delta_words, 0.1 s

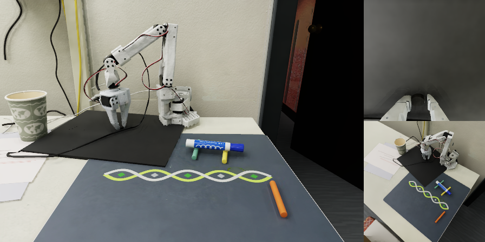R -155 248 619, 8 100 0, 64 -6 77, 11. Camera 264, 0 35 94, 100 -1 0

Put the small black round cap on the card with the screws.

R left 11 up 19 near 2 tipleft 1 close 11
